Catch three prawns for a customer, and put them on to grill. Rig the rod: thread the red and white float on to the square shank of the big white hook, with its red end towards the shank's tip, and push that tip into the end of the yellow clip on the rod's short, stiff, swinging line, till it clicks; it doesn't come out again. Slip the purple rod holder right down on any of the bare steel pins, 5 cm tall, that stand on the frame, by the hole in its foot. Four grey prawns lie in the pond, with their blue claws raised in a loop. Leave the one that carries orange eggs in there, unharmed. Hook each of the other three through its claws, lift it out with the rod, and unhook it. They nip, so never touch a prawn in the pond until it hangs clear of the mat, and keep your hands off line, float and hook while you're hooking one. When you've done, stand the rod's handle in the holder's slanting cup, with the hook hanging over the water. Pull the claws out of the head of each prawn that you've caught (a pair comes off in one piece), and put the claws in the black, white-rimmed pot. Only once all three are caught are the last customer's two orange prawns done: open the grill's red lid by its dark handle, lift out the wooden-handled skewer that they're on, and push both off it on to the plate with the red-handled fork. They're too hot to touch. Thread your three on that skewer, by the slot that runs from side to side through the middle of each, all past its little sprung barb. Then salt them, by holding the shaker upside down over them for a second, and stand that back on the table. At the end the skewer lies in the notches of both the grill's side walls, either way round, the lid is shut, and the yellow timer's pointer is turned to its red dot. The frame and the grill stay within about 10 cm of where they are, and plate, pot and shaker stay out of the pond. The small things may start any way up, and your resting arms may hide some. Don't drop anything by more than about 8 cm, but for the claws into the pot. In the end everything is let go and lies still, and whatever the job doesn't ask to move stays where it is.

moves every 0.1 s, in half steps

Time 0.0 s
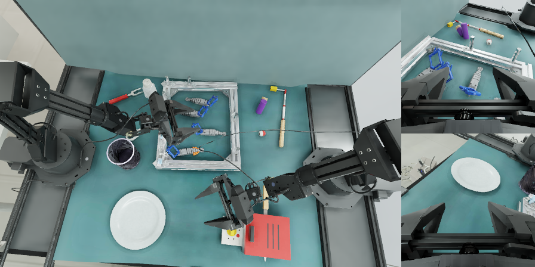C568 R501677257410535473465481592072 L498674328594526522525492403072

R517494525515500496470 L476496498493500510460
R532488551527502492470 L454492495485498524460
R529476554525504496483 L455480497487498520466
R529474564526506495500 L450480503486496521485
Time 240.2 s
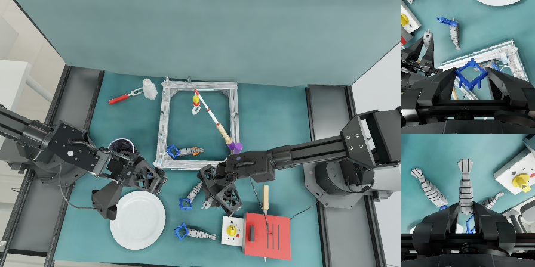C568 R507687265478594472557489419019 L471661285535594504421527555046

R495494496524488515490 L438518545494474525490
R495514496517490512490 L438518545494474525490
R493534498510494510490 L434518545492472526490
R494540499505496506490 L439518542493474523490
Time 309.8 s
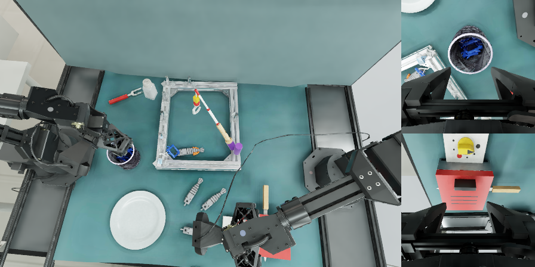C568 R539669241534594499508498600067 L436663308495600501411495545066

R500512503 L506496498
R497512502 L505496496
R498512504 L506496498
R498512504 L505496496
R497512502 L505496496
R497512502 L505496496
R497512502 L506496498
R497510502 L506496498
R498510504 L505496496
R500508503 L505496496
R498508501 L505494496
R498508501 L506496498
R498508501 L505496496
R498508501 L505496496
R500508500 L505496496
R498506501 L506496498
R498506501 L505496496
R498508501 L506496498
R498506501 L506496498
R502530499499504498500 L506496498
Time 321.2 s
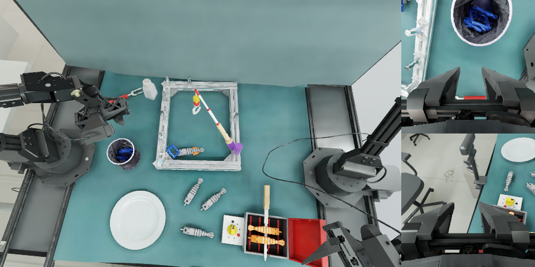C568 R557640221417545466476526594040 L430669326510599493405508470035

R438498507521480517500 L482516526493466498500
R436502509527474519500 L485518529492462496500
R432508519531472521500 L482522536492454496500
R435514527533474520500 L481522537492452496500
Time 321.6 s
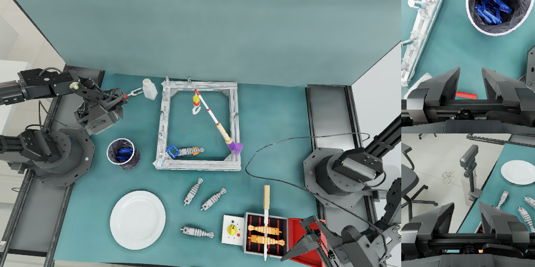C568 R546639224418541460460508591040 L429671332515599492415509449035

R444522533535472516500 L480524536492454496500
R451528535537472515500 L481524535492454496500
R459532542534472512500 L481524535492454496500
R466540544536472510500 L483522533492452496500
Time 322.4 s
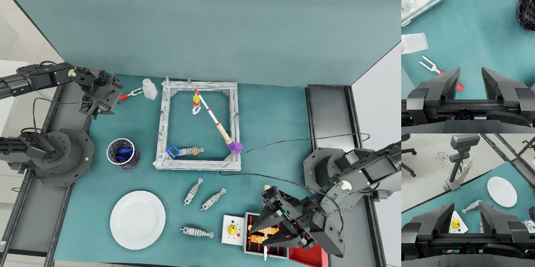C568 R535650242428547450432464564040 L424676344526597497455509411035

R506570564531468494500 L483522533492456496500
R513570560526470491500 L483520531492458496500
R513556543517478489500 L486516521493468498500
R519556541512478486500 L487514520495470496500
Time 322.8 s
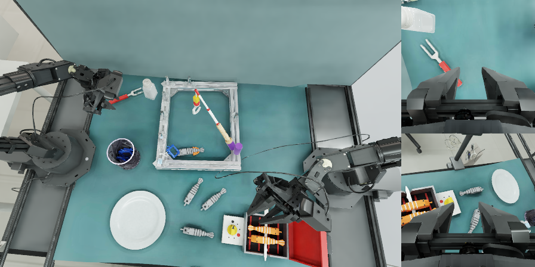C568 R537658252438557446422456544040 L423678349528596500477507403035

R527562545509474486500 L487516523494468495500
R525558549505478484500 L487516520495470496500
R529558548500478480500 L487514523495468496500
R537560545495474476500 L488514524495466496500
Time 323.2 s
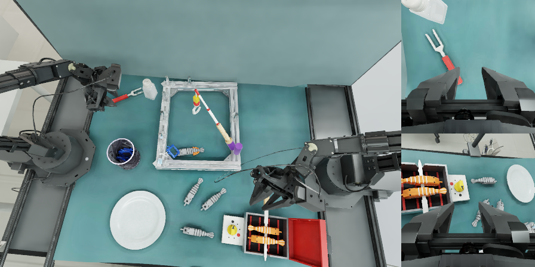C568 R542668260452564440412461528040 L422680353530595503494504400035

R534556542493478478500 L487514523495468496500
R534554542485480477500 L488514527496466495500
R537554542476478475500 L487514533495462494500
R527538532479486479500 L489510526496470495500
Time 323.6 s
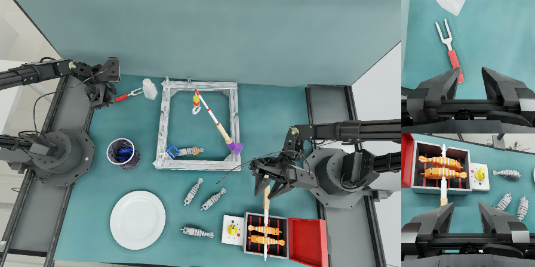C568 R550677268469564430405474517040 L420683356532595506514501401035

R525536529471490479500 L487508530496468495500
R527540525469488479500 L488508534496464495500
R520532523474494482500 L490506530498472497500
R519528518475496484500 L494514525498476497500
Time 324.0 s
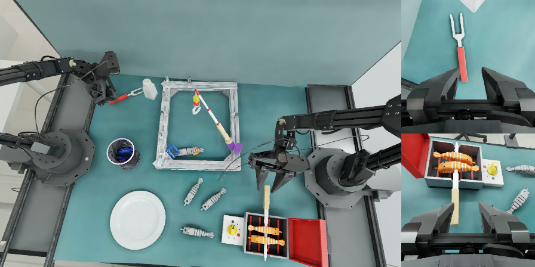C568 R554682271480556420402486514040 L419685360532594509531498405035

R518526514472496483500 L499520521500480497500
R517526515473498485500 L500522523500482497500
R514520512477498487500 L498518517500486497500
R511518501483498491500 L499510511500490497500
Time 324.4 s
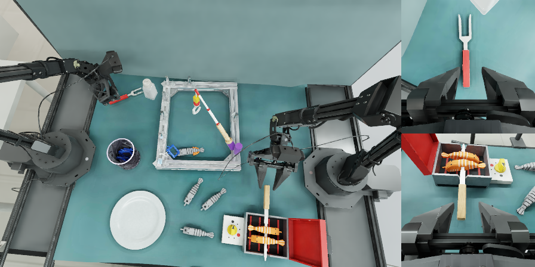C568 R557686274486547413401494513040 L420688363533594511539497408035

R508516497484498492500 L496502505502494499500
R508516494486498491500 L495500504
R507514492487500493500 L497500502
R507514492487500493500 L497498502
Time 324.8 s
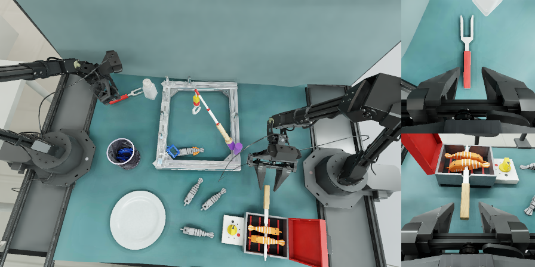C568 R558689273490543410401498511040 L420689363533594511540497408035

R505514494487500493500 L496498501
R504508495488500494500 L496498501
R502504496492502496500 L495498504
R502500499495502496500 L496498501
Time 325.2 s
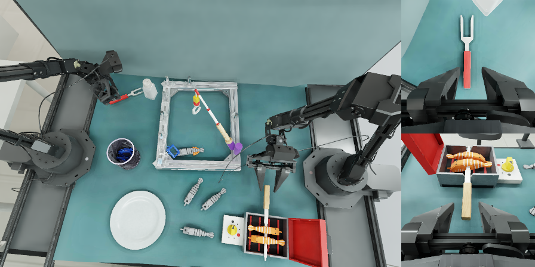C568 R559690272491540409401501510040 L420689363533594511540497409035

L496498501
L496498501
L495498504
L496500501
L497498502
L496500501
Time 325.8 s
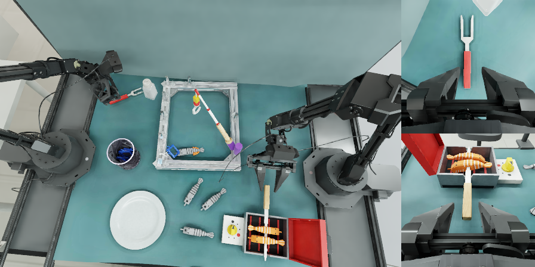C568 R559690272491539408401502510040 L420689363533594511540497409035

L497498502
L497498502
L496500501
L497498502
R497510480500504500500 L503516510
R495516464498506501500 L507532515
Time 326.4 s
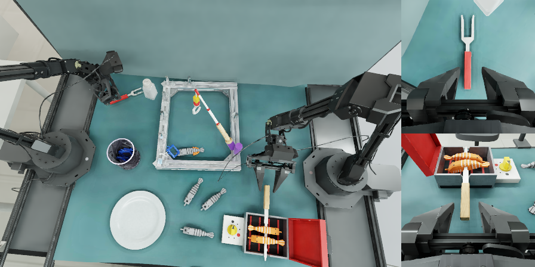C568 R558691271488538408401502514040 L420690364533594511541497409035

R498518454 L509536518
R500516457501500502500 L511528517
R502514463 L509520511
R504510469 L508514507
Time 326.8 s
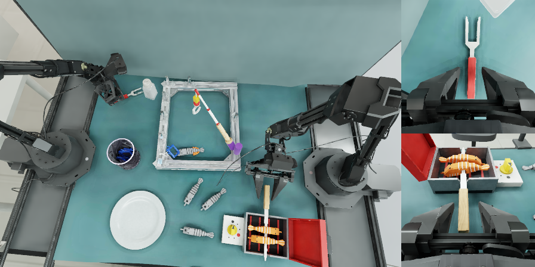C568 R556693265486538409401501515040 L421696366533594511542497409035

R504510472 L508510504
R505508474 L506508505
R506508475 L505508504
R507506482 L505510504
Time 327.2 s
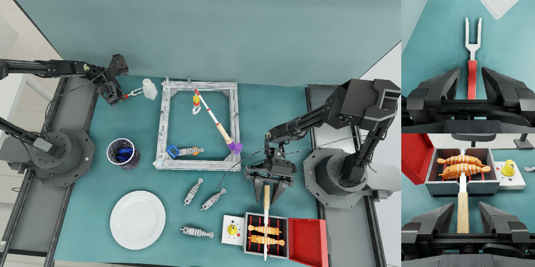C568 R556694262486538409401501516040 L422698367533594512542497409035

R507504487 L507512502
R510502490500498500460 L505508504
R510500490500496500460 L503502500
R510502493500496500474
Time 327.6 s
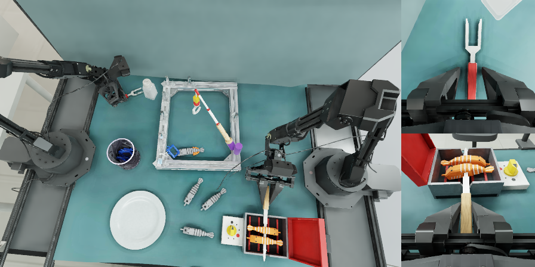C568 R556694262486538409401501515015 L423699367533594512542497409035

R504500495500498500486
R504500495500498500486
R505500494500498500486
R505500494 L502498499500502500465
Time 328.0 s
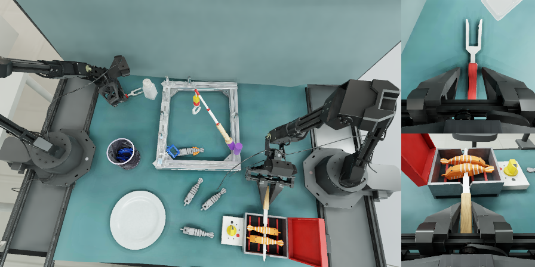C568 R556694262486538409401501515015 L423699367533594512542497409028

R504500495 L502498499500500500465
R504500495 L503498500500500500480
R504500495 L501498502502500499488
R504500495 L501496502502500499488
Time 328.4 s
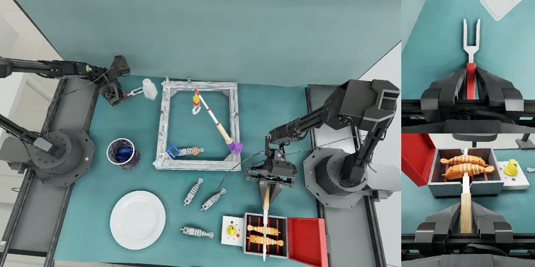C568 R556694262486538409401501515015 L423699367533594512541497409013

R504500495 L500498500500500500488
R504500495
R505500494
R505500494
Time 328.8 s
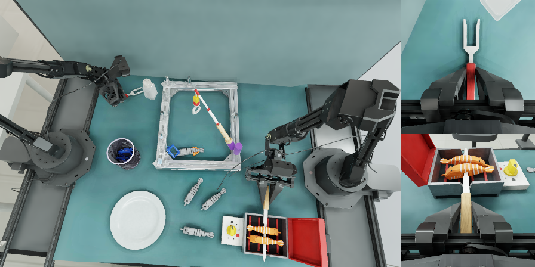C568 R556694262486538409401501515015 L423699367533594512541497409013

R504500495
R504500495
R504500495
R504500495
R504500495
R505500494
R504500495
R504500495
R505500496
R505500496
R505500496
R505470496 L500462497503502500490
R505438496 L500424497
R502416496 L507408480511516501490
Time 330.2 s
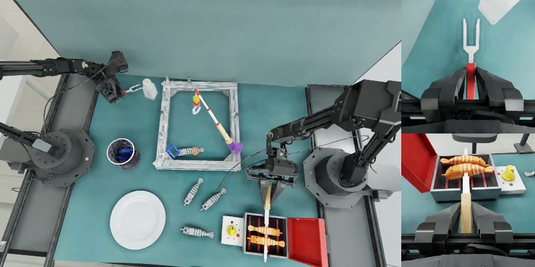C568 R556689261486539409401502516015 L423691367533593513540498408013

R503410498 L510414464521530504490
R484426495499508506490 L515426453526536505490
R464442495499520508490 L514438446525538506490
R440470493500530510490 L509450443522538506490
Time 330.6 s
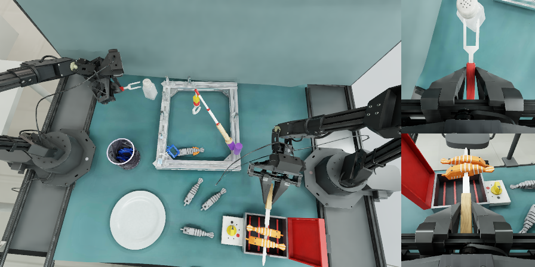C568 R552677261479538410403500523015 L426676361536591521520515403013

R422488494501538512490 L509456443522536506490
R415500494501540512490 L508462448522536506490
R411502495503538510490 L510468450522536506490
R432502497503528508490 L505484464515524506490
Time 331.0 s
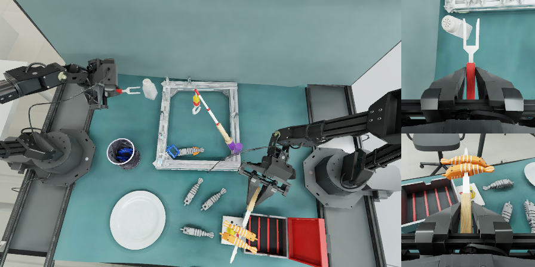C568 R538677259457537418410494544015 L428667353540588527499530405013

R432504497503528508490 L504486466513524507490
R422506500503530508490 L505484464515526506490
R424504500504528505490 L504486466514524505490
R420502498504528505490 L507488467514524505490
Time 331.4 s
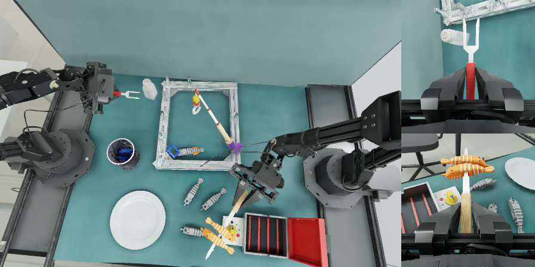C568 R527679259443538427419491558015 L430662349543585530485540409013

R413500498504530505490 L507488467515526506490
R415500497504528505490 L509488466512526506490
R413500498502528503490 L507490467512526506490
R410502498502532503490 L506490465515526506490
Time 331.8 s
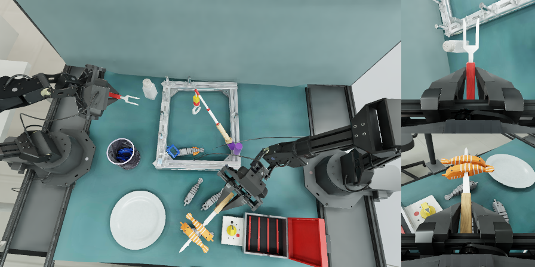C568 R513681258431539439431489571015 L432657344547582532472549417013

R413498498502530503490 L506492468515524506490
R412496497500530503490 L510490464515526506490
R409494496497530500490 L509490466515526506490
R416494499497528500490 L508492468512524506490
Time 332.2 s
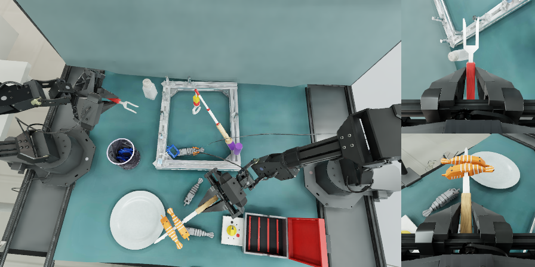C568 R500683258422540453445490583015 L434652338552579532459557429013

R414492496496528501490 L511492469514526505490
R409490496494530499490 L512492466515528506490
R420488494494526499490 L511492469515526506490
R420488494490528497490 L514492466515528506490
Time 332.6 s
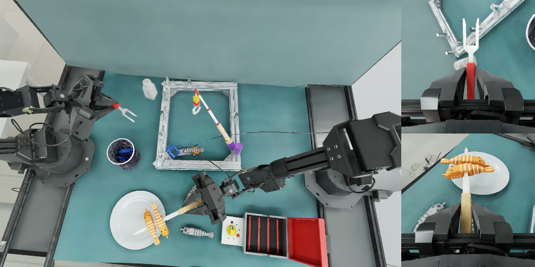C568 R487684258416542466460494591015 L435649332557576531448562442013

R418488495489528499490 L516488468516528505490
R427488493489524499490 L515490471514524505490
R445498494491516502490 L516488468515526503490
R461506495494510505490 L517484469515526503490
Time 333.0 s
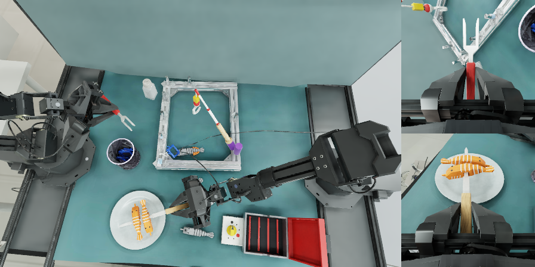C568 R477687257414544475473501596015 L437646327561574528439566457013

R471510495496504505490 L518484471515524503490
R475496494498502507490 L514492482510514503490
R480480493500500507490 L513494485508512504490
R482474493500500507490 L513494487508510504490
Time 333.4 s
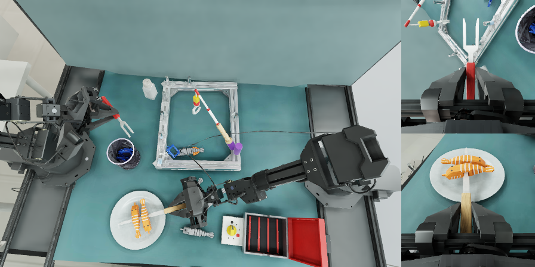C568 R476691258413544477475502597015 L439644323563573526435569468013

R486474491500498507490 L513496485508512504490
R486472491500498507490 L513494485507512502490
R486474491500498507490 L512496486507510502490
R484472492500498507490 L512496486508512504490
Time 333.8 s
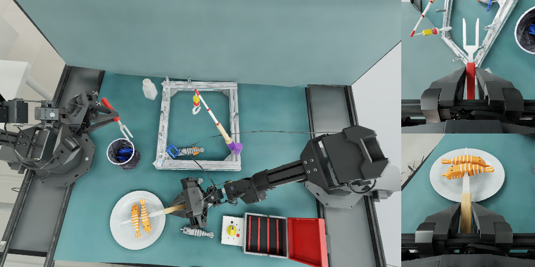C568 R476691257413544477476502597015 L440642321565572525432569476013

R486474491500498507490 L513496487508510504490
R486474491500498507490 L511498494505506504490
R486474491500498507490 L509502498
R487474493500498507490 L507502500
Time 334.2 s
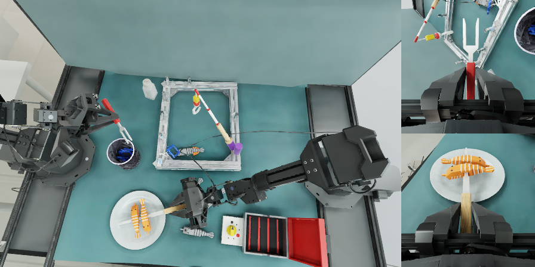C568 R476691257413544477476502597015 L440642319566571524431570480013

R486474495500498507490 L510502500
R487472493500496507490 L508502501
R485474494500498507490 L508504501
R487474493500498507490 L508502501
R486474495500498507490 L508502501
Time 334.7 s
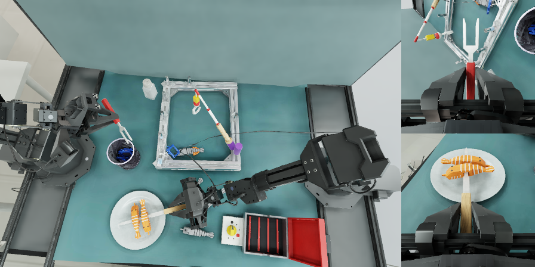C568 R476691257413544477475502597015 L440642319566571524431570480013

R485474494500498507490 L508504501
R486474495500498507490 L508502501
R485472494499498508490 L508504501
R485472494499498508490 L508504501
R486472495500498507490 L508502501
R485472497499500506490 L510502500
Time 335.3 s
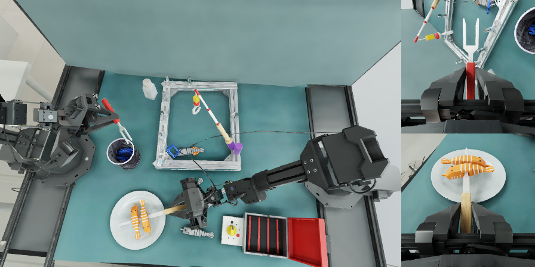C568 R476691257413544477475501597015 L440642319566571524431570480013

R485474497499500506490 L515498481510512503490
R485472497499500508490 L521490461518526504490
R485472494499498508490 L526488445525536506490
R486474495500498507490 L526488442528538507490
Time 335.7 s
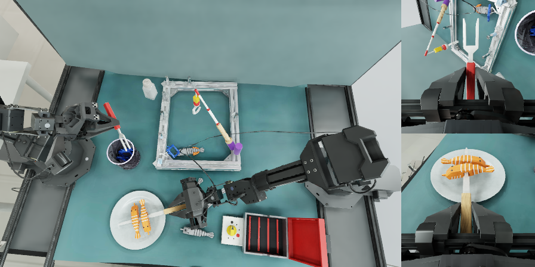C568 R476691257413544477475502597015 L443639313569570520429571498013

R486476495499498506490 L526492442532536506490
R486474495499498506490 L527492444531536504490
R485474497500500507490 L528494441532534503490
R486474495500500507490 L528496441535532503490
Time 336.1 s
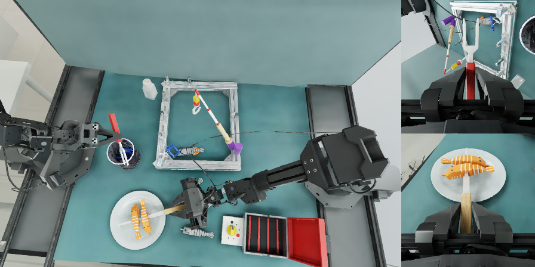C568 R476691257413544477475502597015 L447637304572567517431568526013

R485472497499500508490 L528498438538532504490
R485472494499498508490 L528500438538530504490
R485474494500498507490 L528504438538528501490
R486474495499498506490 L528504438540528500490
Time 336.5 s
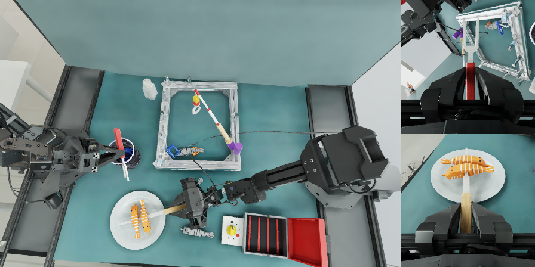C568 R476691257413544477475502597015 L451636293575564517438559552013

R486474495499498506490 L527508437542526498490
R486474495500498507490 L528510438544524499490
R485472497500500507490 L527514437543524497490
R486474495500498507490 L527516437545522496490
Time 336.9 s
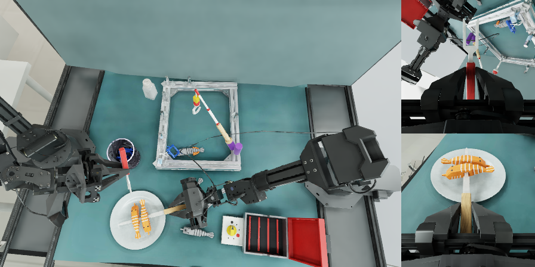C568 R476691257413544477475502597015 L455637282578559520448544573013

R486474495500498507490 L527518437546522495490
R486472495500498507490 L527520437545520493490
R485472497500500507490 L527522437545520493490
R485472497500500507490 L527524437546520490490
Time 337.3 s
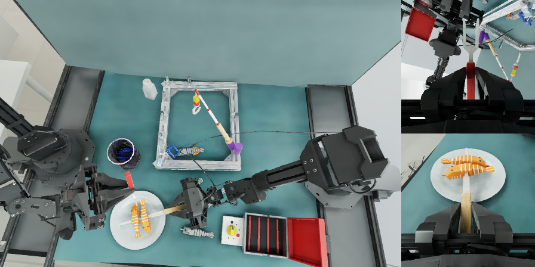C568 R476691257413544477475502597015 L459640271583551524459525588013

R486472495500498507490 L525530438546520490490
R485474494500498507490 L524534439546518490490
R487472493500498507490 L517526459531512494490
R485474494498498507490 L514526466526510495490
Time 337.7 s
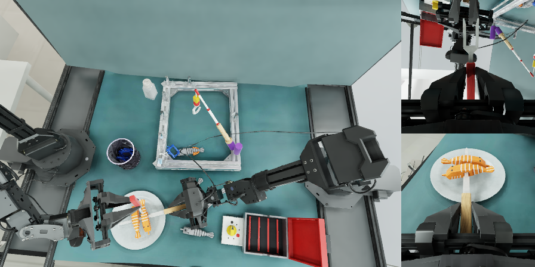C568 R476691257413544477475502597015 L462645262587542526469507595013

R485472494499498508490 L514528469524508495490
R486472495500498507490 L514532469524508495490
R485472497500500507490 L509526476519508495490
R488476497499500506490 L506522485512506496490
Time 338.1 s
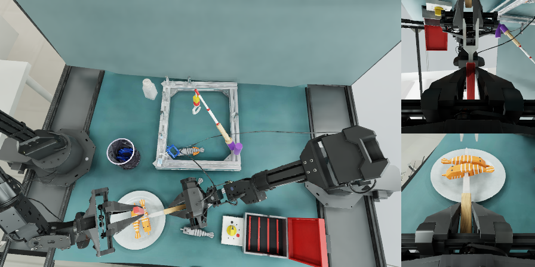C568 R476691257413544477475502597015 L464649257589538526473498596013

R485470494499498508490 L505520494508502497490
R485474494500498507490 L503522498506502498490
R486474495500498507490 L503522500506500498490
R486472495500498507490 L501524502507500500490
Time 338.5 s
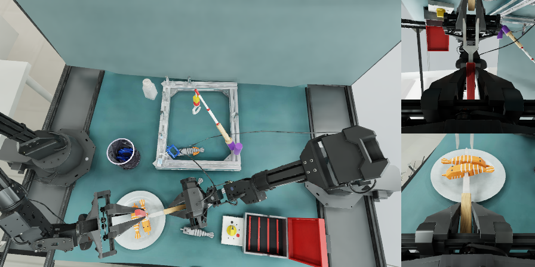C568 R476691257413544477475502597015 L464652256589537526473499596013

R486474495499498506490 L500526503507502500490
R486474495499498506490 L500524503507502500490
R485474494500498507490 L500520503507502500490
R484470495499500508490 L499518506508502501490
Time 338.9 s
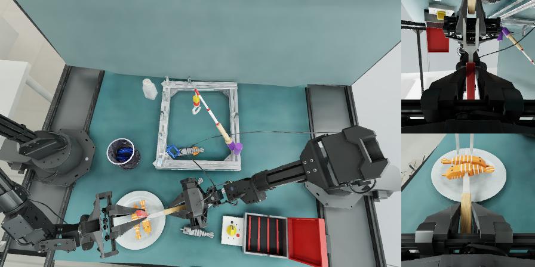C568 R476691257413544477475502597015 L464654256589537526473499596013

R485472497499500508490 L498512504507502500490
R485472497500498507490 L498512504507502500490
R485472494500498507490 L498510504507502500490
R486474495500498507490 L498510504507502500490
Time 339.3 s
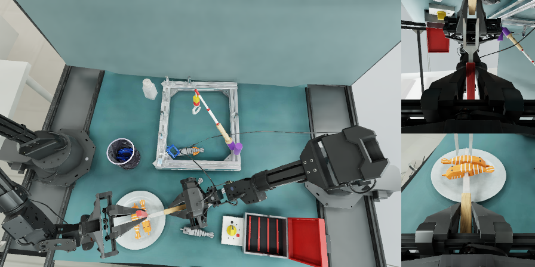C568 R476691257413544477475502597015 L464654256589537526473499596013

R485474497500500507490 L498512507507502500490
R485472497500500507490 L498512507508502501490
R486474495500498507490 L498510504507502500490
R485474494500498507490 L499510506507500500490
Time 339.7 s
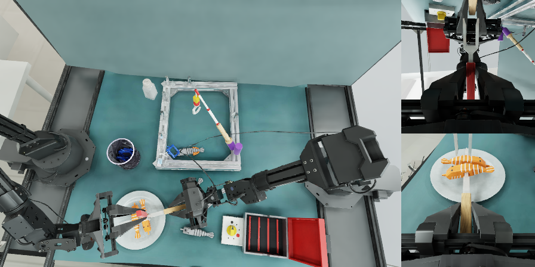C568 R476691257413544477475502597015 L464654256589537526473498596013

R486474495500498507490 L499508506506500501490
R486474495500498507490 L499510506507500500490
R486474495500498507490 L499508506507502500490
R486474495499498506490 L499508506506500501490
R486474495499498506490 L499520506507502500490
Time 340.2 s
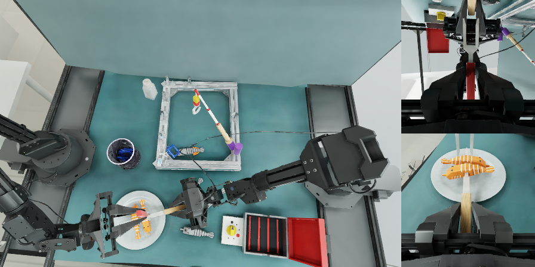C568 R476691257413544477475501597015 L464654256589537526473498596013

R485472494499498508490 L501534504509502498490
R483470498499500508490 L500532507509502498490
R485470497499500508490 L500530507509502498490
R486476498499500506490 L500530507509502498490
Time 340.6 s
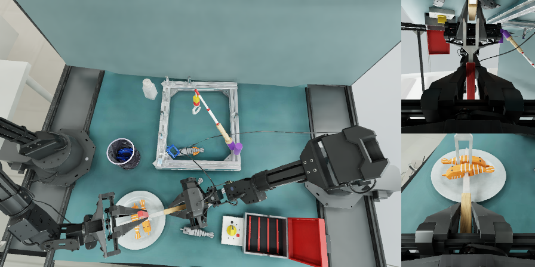C568 R476691257413544477475502597015 L465658255590536526473498596013

R485474497500500507490 L500532507510502500490
R485474497500498507490 L500524507510502500490
R486474495500498507490 L499522508509502498490
R486474495500498507490 L500524510507502500490
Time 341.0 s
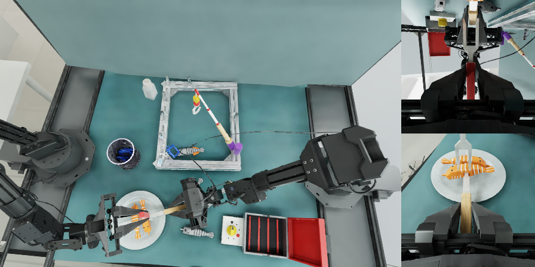C568 R476691257413544477475502597015 L465661255590535525474498597013

R485472497500498507490 L500526510509502498490
R486474498499500506490 L500526510509502498490
R485474497499500506490 L499522511509500498490
R485472497499500508490 L500516513508500501490
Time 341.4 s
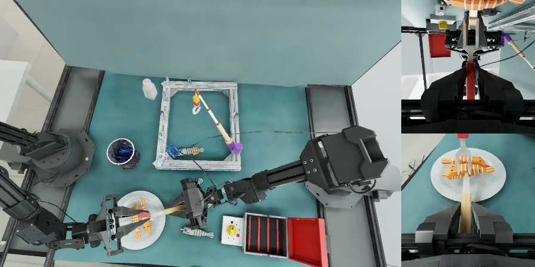C568 R476691257413544477475502597015 L465663255591534525474497597013

R486472495499500508490 L499512511508500501490
R486472495499498508490 L499512511508500501490
R486474495499498506490 L499510511507500500490
R486474495500498507490 L499508511507500500490
